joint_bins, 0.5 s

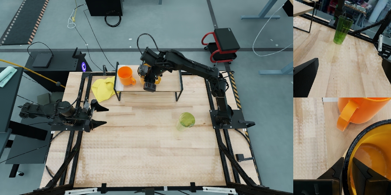R joints -21 120 128 -69 0 -15, 178 18 234, 15 44 -88, 99 -13 11, 9. L joints -8 0 8 -18 -5 -23, -18 231 188, -4 -98 -17, -94 -2 35, 80. Camera -255 19 914, 43 -1 -90, -1 -100 0

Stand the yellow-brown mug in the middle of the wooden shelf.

129 128 128 128 128 129 0 128 128 128 128 128 128 255
